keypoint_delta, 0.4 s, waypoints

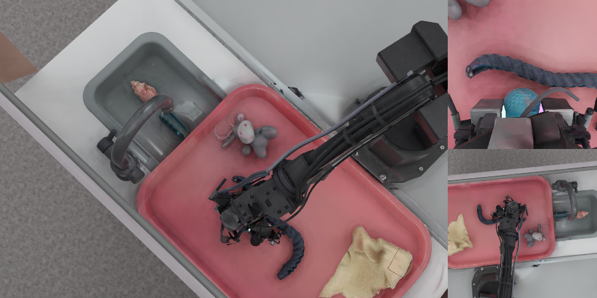R 29 825 63, 0 100 -1, 82 0 -57, 32. Camera 909, 0 98 21, 100 0 0

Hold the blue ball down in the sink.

R498462505504499496496499501
